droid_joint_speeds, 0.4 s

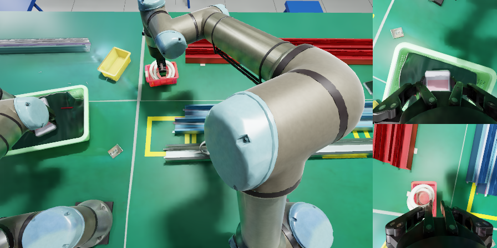R joints 115 -56 78 -112 -90 -74, 582 84 106, 0 0 -100, -99 -16 0, 26. L joints 99 -100 133 -124 -90 -18, 332 518 106, 0 0 -100, -47 88 0, 72. Camera 72 0 755, 38 -2 -93, -2 -100 2

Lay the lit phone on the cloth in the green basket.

[0.01, 0.02, 0.02, -0.04, 0.00, 0.01, 0.71, -0.01, 0.02, 0.03, -0.05, 0.00, -0.01, 0.63]
